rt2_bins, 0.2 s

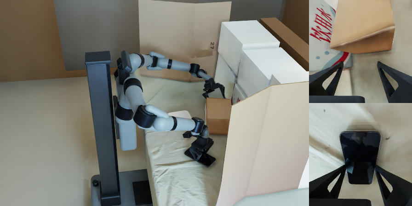R 383 -294 21, -1 -1 -100, 77 64 -1, 77. L 600 122 67, 22 -72 -66, -83 22 -52, 89. Base. Camera -64 -1545 1242, 13 81 -56, 99 -16 0

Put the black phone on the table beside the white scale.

0 128 128 124 128 127 128 103 128 128 128 128 128 128 0 128 128 128
